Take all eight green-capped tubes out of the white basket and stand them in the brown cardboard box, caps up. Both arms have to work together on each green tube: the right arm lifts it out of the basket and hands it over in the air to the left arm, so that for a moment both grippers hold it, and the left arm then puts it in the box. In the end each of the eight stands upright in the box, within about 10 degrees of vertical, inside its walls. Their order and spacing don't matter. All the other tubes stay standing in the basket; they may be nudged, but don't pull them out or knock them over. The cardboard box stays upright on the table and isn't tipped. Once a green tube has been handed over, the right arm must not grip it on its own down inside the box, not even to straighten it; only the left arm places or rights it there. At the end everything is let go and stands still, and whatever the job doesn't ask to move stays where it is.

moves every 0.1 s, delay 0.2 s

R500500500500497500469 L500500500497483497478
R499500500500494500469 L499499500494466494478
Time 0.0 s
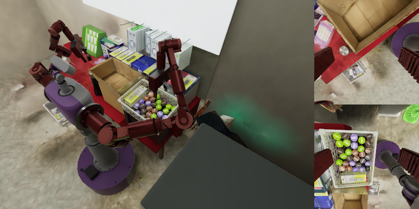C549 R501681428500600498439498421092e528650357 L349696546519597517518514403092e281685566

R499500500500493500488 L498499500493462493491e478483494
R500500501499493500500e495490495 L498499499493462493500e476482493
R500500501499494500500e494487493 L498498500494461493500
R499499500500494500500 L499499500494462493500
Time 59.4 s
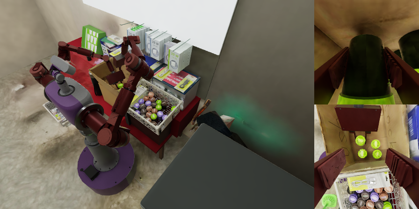C549 R427708525478594527577500564056e480634422 L410777533538577449579501561043e296686567

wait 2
R510503500500501499500e505500497
R536513498502506497500e518500489
R568526492503512495500e535499476
R594539481503515494500e548501464
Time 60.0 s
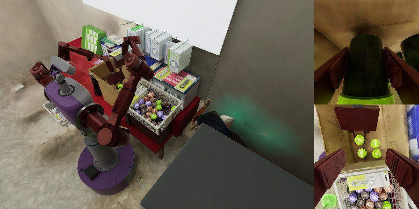C549 R430709525479594528578499562056e482634420 L410777533538577449579501561043e296687567

R607550467504517494500e556504453
R607558451504517495500e558507443
R596563435503516497500e555511436
R576564425502514500500e548514434
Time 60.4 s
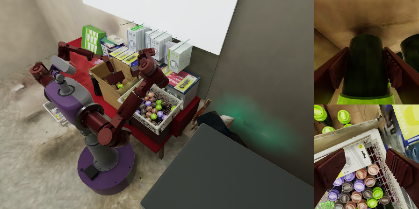C549 R474730512496593537591488540056e504636400 L410777533538577449579501561043e296687567

R552559423502512503500e539516435
R529550429502509505500e530515442
R513538443501506505500e520513454
R504522465501503504500e511508472
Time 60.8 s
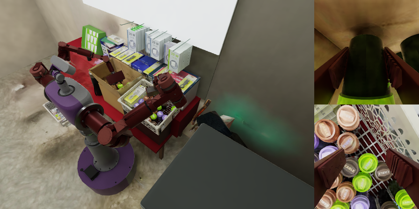C549 R498755481501592540597490522056e520641377 L410777533538577449579501561043e296687567

R501508487e504503488
R500501498
hold
hold
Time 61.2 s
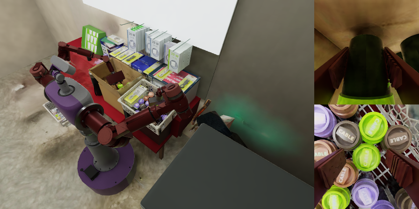C549 R499761472498592540598493519056e524643368 L410777533538577449579501561043e296687567

hold
R500500500500500500492 L502501499
R500501501500500500492 L503502498
L503502497
L502501497
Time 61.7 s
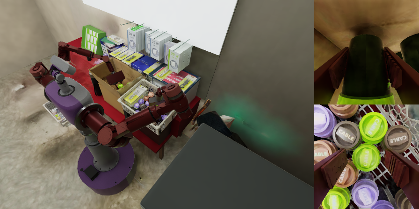C549 R499761472498592540598493519050e524643368 L411777533539577449579500561043e296687567

R500501501 L502501498
L502501498
L502501498
R500501501 L502501499
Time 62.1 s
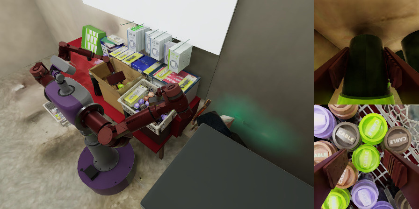C549 R499761472498592540598493520049e524643368 L412777532539577449580500561043e297687567

L502501499
L501502498
R500501500500499500500 L501502498
R500502500 L502501499
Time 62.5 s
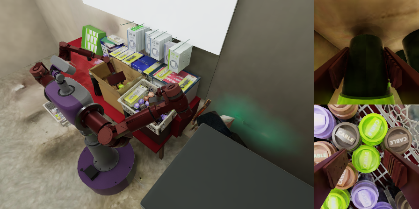C549 R499762472498592540598493520049e524644368 L413777531539577449580500561043e298687567

R500501501 L502501499
hold
R500501500
R500503500
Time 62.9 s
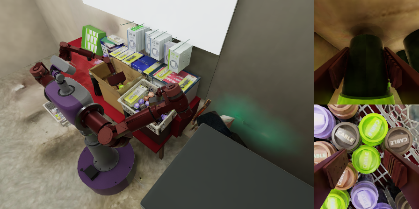C549 R499762472498592540598493520049e524644369 L413778530539577449580500561043e299687567

R501503501
hold
hold
hold
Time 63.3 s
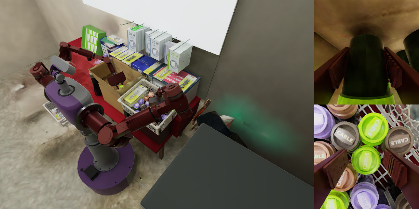C549 R499762473498592540598493520049e524644369 L413778530539577449580500561043e299687567

hold
R500501499 L500502500
L500503499
R500501500 L500503500
R500502500499499500500 L500502500
hold
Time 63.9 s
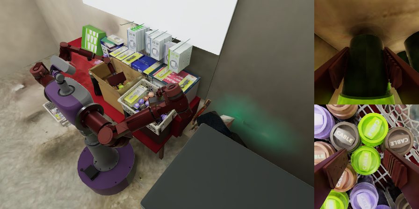C549 R499763473498591540598493520049e525645369 L413779530539577449579500561043e299687567

R500502499 L500501500
R500502500 L500502500
R500503500
R500503500 L500502500
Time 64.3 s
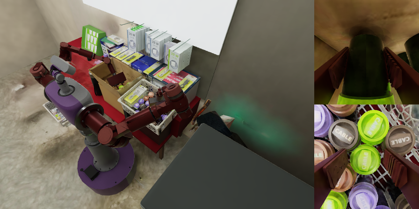C549 R499764472498592539597493521049e525645369 L413779530539577449579500561043e299688567

R500502500
R500502500 L500501500
R500503500 L500502500
R500503500 L500502500
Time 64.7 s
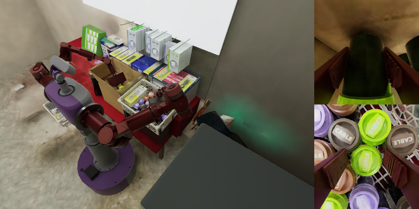C549 R499764473498592540597493521049e525645370 L413780530539577449579500561043e299688567

R500502500
hold
hold
hold
